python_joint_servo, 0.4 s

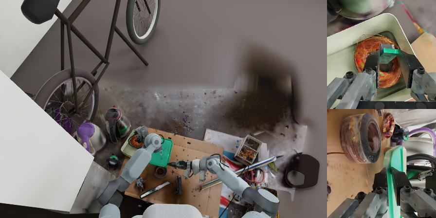R joints -29 49 -44 70 -67 39 27, 405 5 73, 10 95 -31, 8 30 95, 8. L joints 33 -75 9 -77 -82 17 -84, 591 212 82, 42 40 -82, 65 -76 -4, 26. Camera 65 15 1439, 48 2 -88, 3 -100 -1
right.servo_j([-0.513, 0.858, -0.776, 1.230, -1.169, 0.687, 0.473])
right.gripper.move(0.008)
left.servo_j([0.573, -1.315, 0.154, -1.340, -1.428, 0.291, -1.462])
left.gripper.move(0.026)

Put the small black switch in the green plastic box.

right.gripper.move(0.000)
left.servo_j([0.746, -1.266, 0.040, -1.535, -1.408, -0.046, -1.416])
left.gripper.move(0.000)
